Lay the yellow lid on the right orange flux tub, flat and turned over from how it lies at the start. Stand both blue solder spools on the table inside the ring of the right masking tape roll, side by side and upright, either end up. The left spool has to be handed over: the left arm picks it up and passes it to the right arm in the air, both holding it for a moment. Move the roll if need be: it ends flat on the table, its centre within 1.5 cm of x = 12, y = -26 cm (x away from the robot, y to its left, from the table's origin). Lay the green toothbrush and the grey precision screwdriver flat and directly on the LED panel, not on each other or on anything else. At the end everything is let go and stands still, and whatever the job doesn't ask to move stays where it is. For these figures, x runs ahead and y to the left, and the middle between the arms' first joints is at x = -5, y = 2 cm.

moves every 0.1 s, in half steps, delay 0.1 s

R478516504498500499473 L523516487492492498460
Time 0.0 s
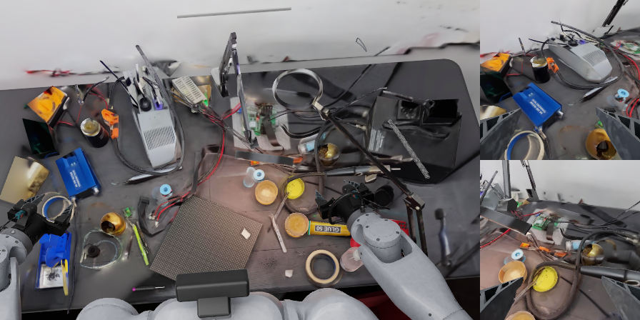C568 R561784347474560575595500532079e609716234 L383781337521557579596503472079e394740211

R454530510496500498473 L543532473483482498460
R439534509496498500485 L557534468481484497460
R439530509 L558532469484486496477
R441532510496498498500 L558536467484484496489
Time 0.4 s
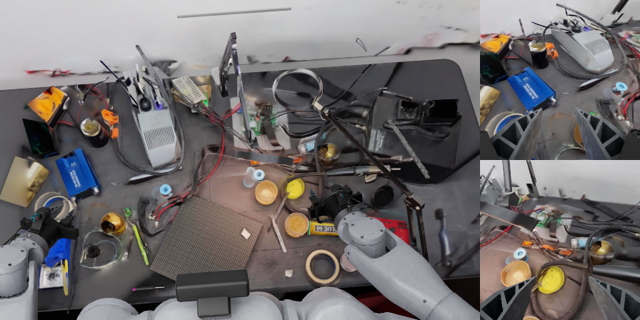C568 R552790349476562575595501530052e611715247 L391787331512566574599500484026e398743208

R443534511495498497500 L563538465482484495500
R458522508497494496500 L548524477488490496500
R459524506498494495500 L547522479490488497500e516504490
R458530508 L550532472486484497500e521508490
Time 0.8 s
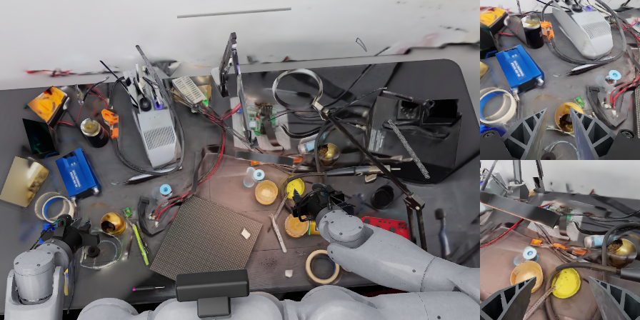C568 R544795351477563574596501528052e611709268 L400793326505573568600498496024e405747205

R444538505496494495500 L564540463480484494500
R462528499495494497500 L542522479488490496500
R462526500496494498500 L544518484491490495500e520516501
R458532508496500498500 L547530475483482498500e502506505
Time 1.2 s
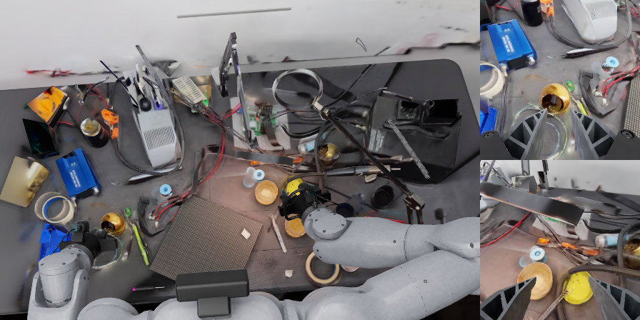C568 R537801352477565573595501530052e605705288 L408800320499580560600496507024e409750204

R452532507 L555532472482484495500
R452536507496496498500 L557530473481484497500
R454540510496498498500 L558534471478478495500e507528526
R464530509 L548524482485486494500e497520523
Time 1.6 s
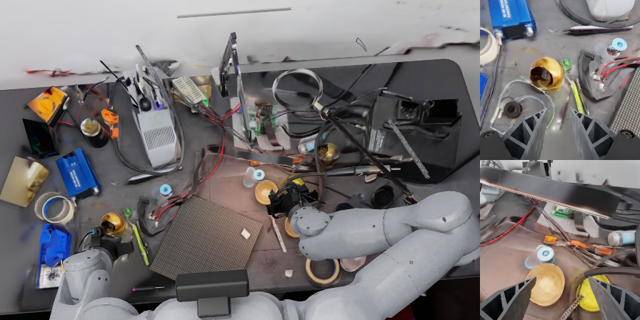C568 R528807355478566572596500530052e597708300 L418807313493589545597496523024e412754207

R466530509496498498500 L542526483484486496500
R470532514 L540532478479480498500
R474522511 L541524490488486494500e515530528
R483524511498500499500 L532522494492490494500e477504522
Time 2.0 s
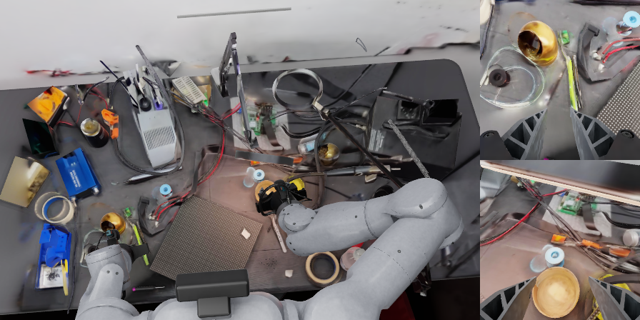C568 R522812357478567570595500530052e591712307 L426813309491593534594496535024e416760211

R486524518 L518526487490492502500
R484522519497500501500 L522526489491494500500
R486520513 L520522492494494499500e475498519
R492514512 L514518494495494497500e458490521
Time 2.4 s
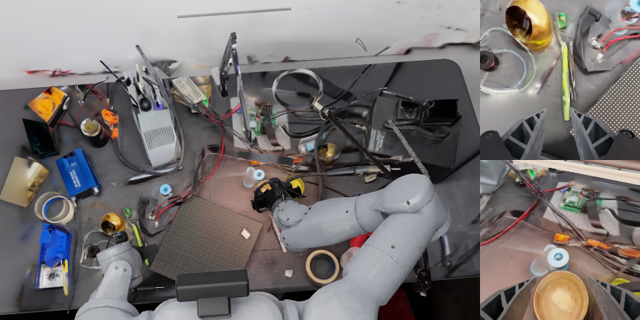C568 R520816361478568570596500529052e587714310 L430817307489595528591498541024e414761215

R492512507 L507514495
R492510507 L505512496497498501500
R493510505 L507510495496498500500e473492518
R495510506498500499500 L507508495e465490520
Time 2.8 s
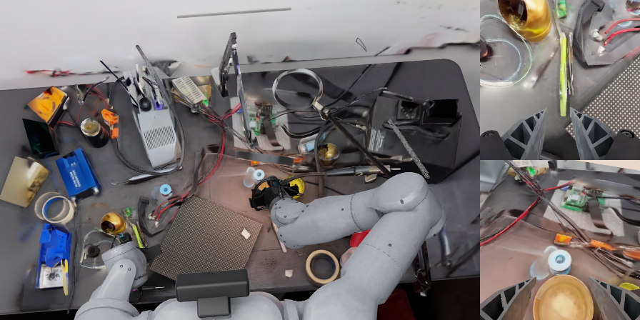C568 R519818362478569569596500530052e585716311 L432820306490596525590499543024e410760217

R495508506 L502508496497500501500
R493506505 L506510496497498501500
R496506503 L505506498
R497504501 L504504500e484494510
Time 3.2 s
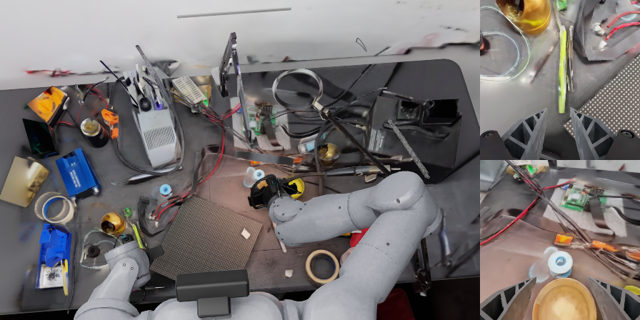C568 R519819363479569569596500529052e584716312 L433821305489597524590500543024e406759219

Le482492509
hold
hold
hold
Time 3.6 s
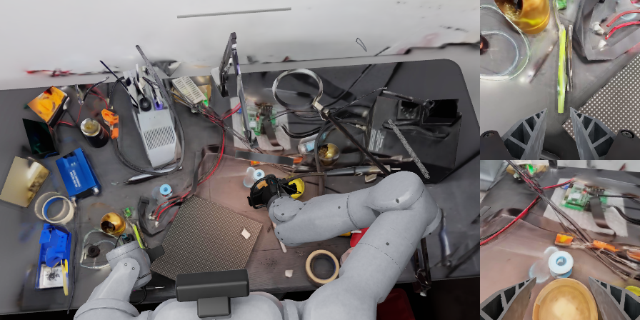C568 R518820363479569569596500529052e584717312 L433821305488596524590500543024e405759220

R499502502
R499504502 L500504500
R494516515 L499522506
R490526524 L497534510
R490526524 L497534510e492502516
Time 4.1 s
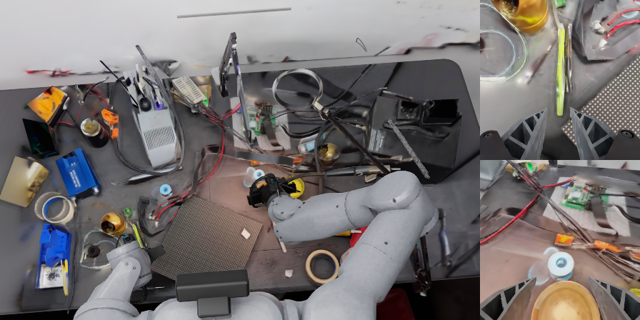C568 R518822366479569569596500529052e582718313 L432825306489596524590500543024e405759221

R491522518 L498528508e490500515
R494518515 L495522506
R495514513 L497518505
R495512509 L497514505
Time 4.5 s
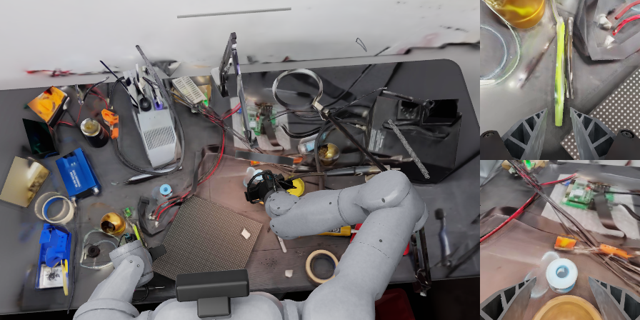C568 R516826369479569569596500529052e579721314 L432830308489597523590500543024e404760223

R496508507 L498512504
R496508507 L498510504
R498508508 L498510504
R496508507 L500510504
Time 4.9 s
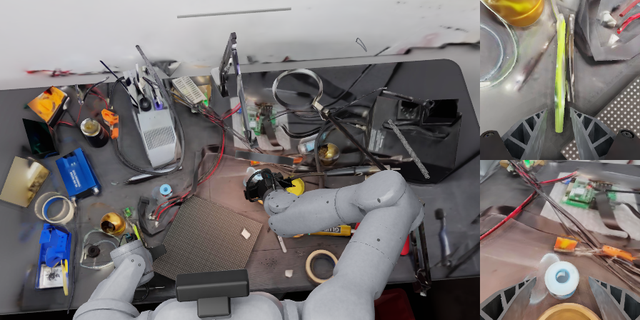C568 R516827371479569569596500529052e578722315 L432832308489597523590500543024e404760224

R497506505 L501510503
R498504504 L499504502
hold
hold
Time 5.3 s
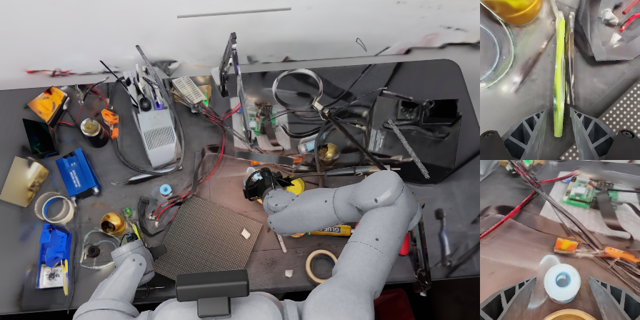C568 R515828372479569569596500529052e577723315 L432833309489597523590500543024e405761224

hold
hold
R500500500500500500460 L499500502500500500477
R500500500500500500460 L499500502500500500477
R500500500500500500461 L500500500500500500489
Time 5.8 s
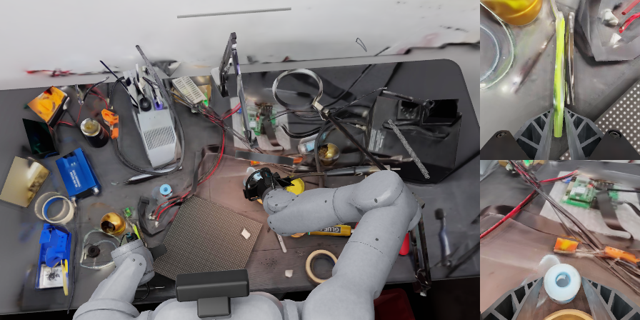C568 R515828372479569569596500529036e577723315 L432833309489597523590500543009e405761224

R500500500500500500465 L500500500500500500492
R500500500500500500465 L500500500500500500492
R500500500500500500465 L500500500500500500492
R482480491 L500478500
R465460484 L500454500
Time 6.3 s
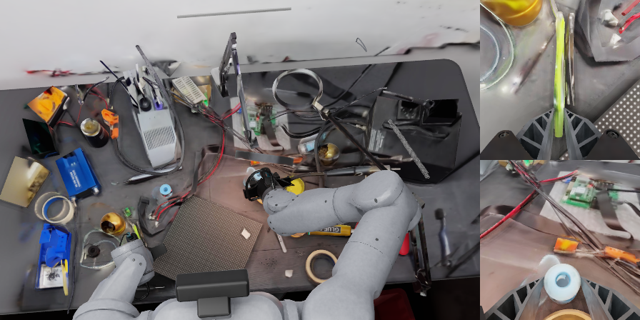C568 R515828371480570569596499529036e577722316 L432832309489597523590500543009e404760224

R456442475 L511446501500514500492
R463436467500502500490 L521452499501528498492
R490444454500504500490 L522462500501530498492
R511452447501504503490 L518470500500528500492e450468528
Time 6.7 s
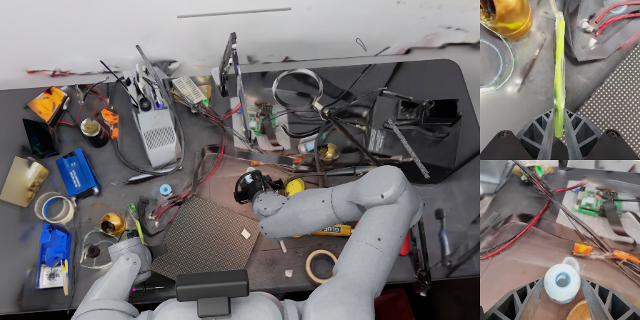C568 R508817364480570569596500528036e578718316 L435823308493597524596499529009e400757226

R528460445500506500490 L518476500500526500492e445464537
R521472464 L509484500501518503492
R532484469502506501490 L514488498502518501492
R551490466502508501490 L521488498500522500492e467474528
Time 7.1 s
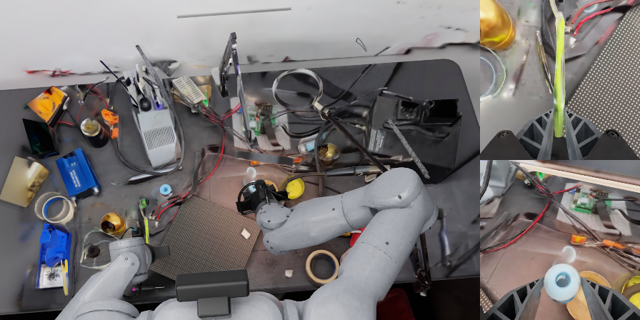C568 R513811356482569570597500525036e584715312 L438819308497597525599500515009e392752231

R566494455498508499490 L523486498500526500492e462470539
R549492471500506500490 L513488500500520500492
R551496475500506500490 L516492499500518500492
R560496470500508500490 L521496498500522500492
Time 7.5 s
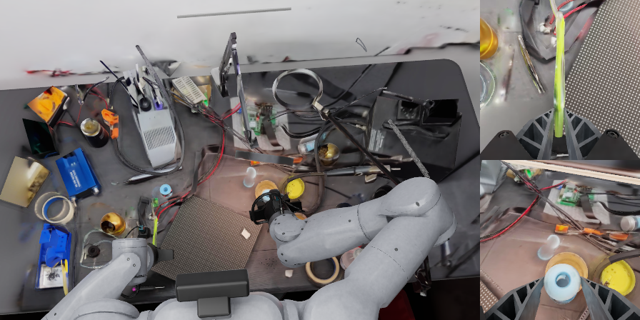C568 R523810349484569570598500522036e592713306 L441817308500597525600499501009e388748236

R571500462500510500490 L526496498500526500492e477478536
R551498475500506500490 L519496498500518500492e474472538
R549502471500506500490 L513498500500518500492
R552500464502506501490 L520500497500522500492
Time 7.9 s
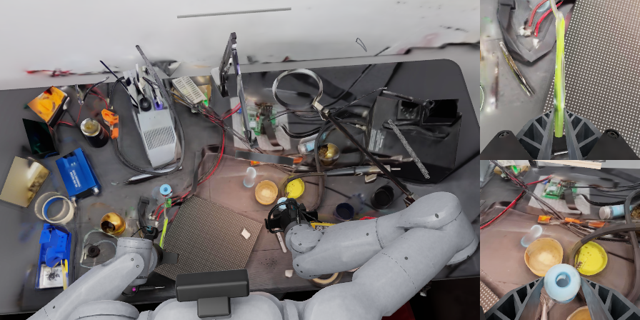C568 R533810343487569571598500518036e599712297 L446817307505597524599499486009e385746240

R565506452500510500490 L520502497500526500492
R548502468500508500490 L517502497500518500492e485482528
R542504463499510502490 L512506499500516500492e483478534
R541504451500510500490 L511510501500522500492
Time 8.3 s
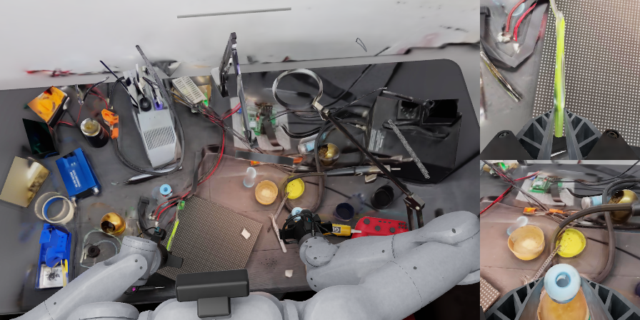C568 R543811335490569572599500513036e605711288 L450817307509597523596498471009e383744244

R551510436498512499490 L512512499499526502492
R535508453497510501490 L508508497499518502492
R532510451497512501490 L510510498500508500492e492486525
R529510443500514500490 L510516498500506500492e492486529
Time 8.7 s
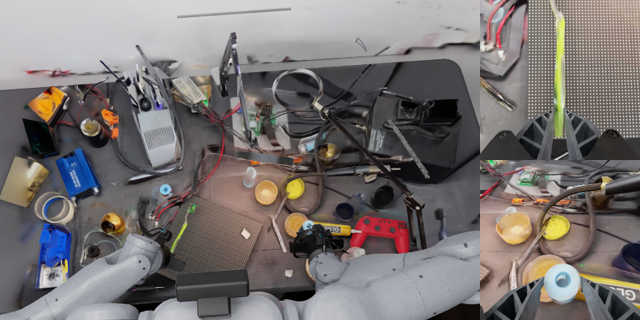C568 R550812326495569573600500507036e608712281 L452819307512597522592498460009e383743247

R531516431498516499490 L504516500499508502492
R524516427497514501490 L504518500
R519518429497512501490 L507520499
R513516444497508501490 L506516496e497496514
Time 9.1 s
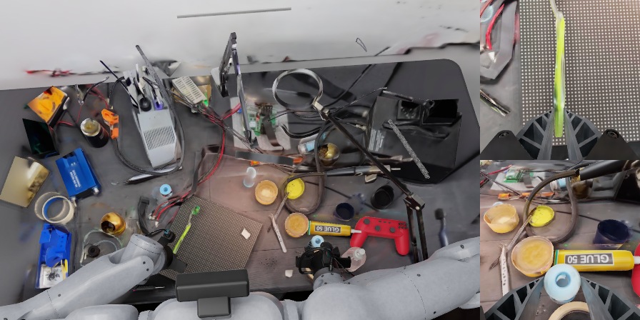C568 R556815313503568573600500496036e608715279 L452823307511597521590499457009e382742251

R509514453497506501490 L504516497e495490518
R512510459498508499490 L497516501
R511510461498508499490e504518479 L500514500
R507508470e507514472 L503512499
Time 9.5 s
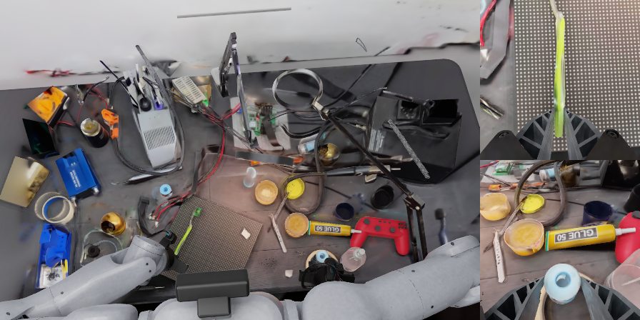C568 R557817305506569572600500492036e608719279 L453826307511597521590499457009e382742253

R513508471498506499490 L503510499
R512506477 L501510498e495490513
R506502483500504500490 L501508498e494488515
R505502487e506504480 L497506501
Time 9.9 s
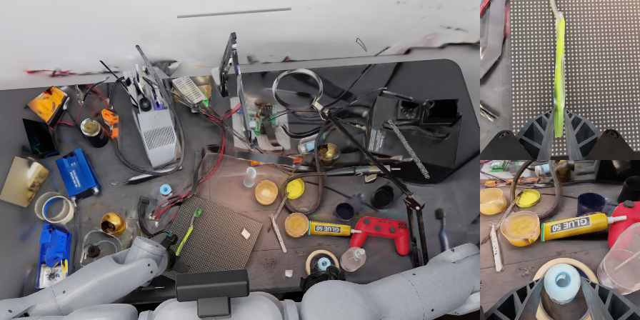C568 R560818301509569572599500488036e608721276 L453827307512597521590498457009e382742254

R502502487e506502476 L500504500
R508504484498504499490 L501506498
R507504486 L503506499
R502500492 L503504499
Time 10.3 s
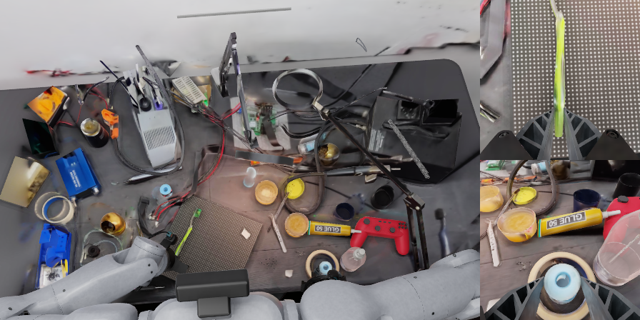C568 R560818299510569571599500487036e609722274 L453828307511597521590499457009e382741255

R502500496e504498484 Le497492510
Re505498487 Le495490509
R506500496
R504500497
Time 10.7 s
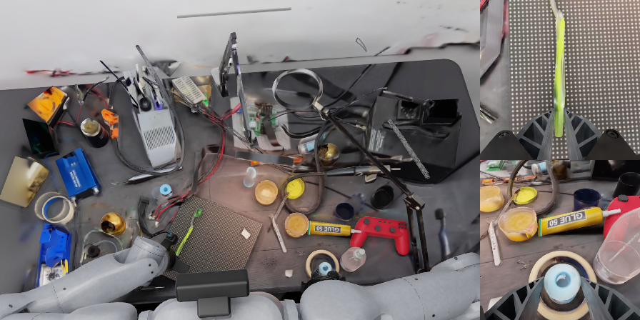C568 R560818298510569572599500487036e609722273 L453828307512597521590499457009e382741256

hold
hold
hold
hold
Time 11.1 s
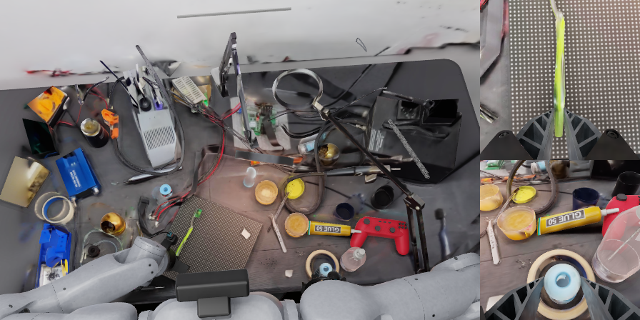C568 R560818298510569571599500487036e609722273 L453828307511597521590499457009e382741256

hold
hold
R500504509 L500500500501498498540
R500510518 L500500500501498498540
R497510523 L496472503500500500537
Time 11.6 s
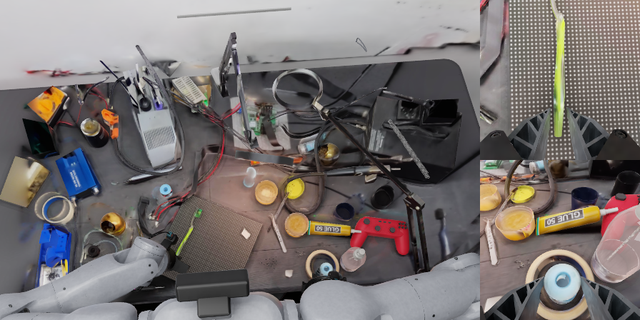C568 R561819299511570571599499486036e609722273 L453828307512597521591498458037e381740256

R494510521 L499442506500500500517
R495508518 L498430517503500499505
R495508513e502506492 L492448541507498499500
R497510510e501506489 L485464564513496497500
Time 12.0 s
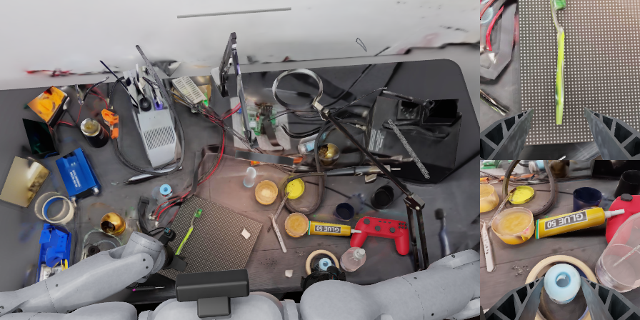C568 R560821303510569572599500487036e608723274 L452818309512597521591498458054e380736257

R502514501 L482470574513492497500e493480519
R501510498 L484480548507494499500e494482517
R496508503 L487490552508496497500
R498512504 L484496562511494497500
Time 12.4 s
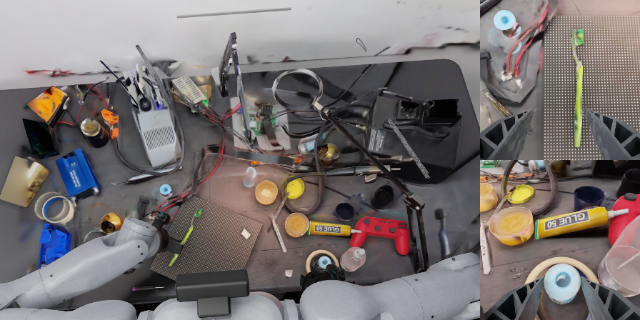C568 R560823303510569571599499486036e608724274 L450814320513595527592499460054e379734260

R497514505 L480496573513492497500
R497516505 L483494572512492495500
R498520508e497514496 L483494577513492496500
R496518507e499512493 L484494562510492498500
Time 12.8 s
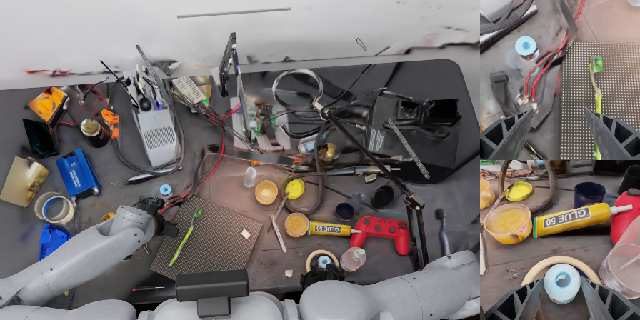C568 R560826305510569572599500486036e607726275 L446814334513592536594500465054e380735262

R501514507 L488498559509494496500
R500510509 L489498562511494497500
R499506511 L489498548508494497500
R496502507 L497504537506496496500
